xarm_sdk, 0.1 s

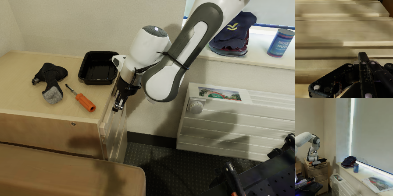R 586 289 -46, 18 32 -93, -86 51 0, 0. Camera 72 422 483, 66 -34 -67, -41 -91 5
arm.set_servo_cartesian([585.5, 289.3, -46.0, 179.9, 21.5, -120.4])
arm.set_gripper_position(0)

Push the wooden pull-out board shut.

arm.set_servo_cartesian([586.7, 294.6, -50.8, 180.0, 20.1, -120.8])
arm.set_gripper_position(4)
